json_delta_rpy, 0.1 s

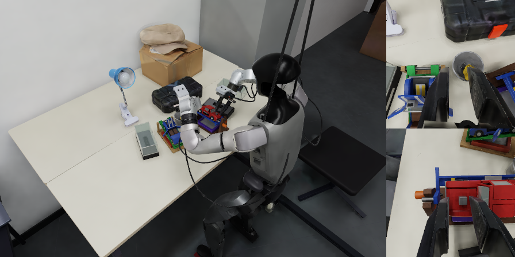R 284 -44 108, -1 69 -72, 100 3 2, 24. L 410 81 125, 72 -21 -66, -28 -96 0, 21. Camera -321 718 961, 50 -50 -71, -70 -71 0

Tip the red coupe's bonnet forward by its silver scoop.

{"right": {"position": {"x": 0.2, "y": 0.2, "z": 0.6}, "grip": 0.27}}
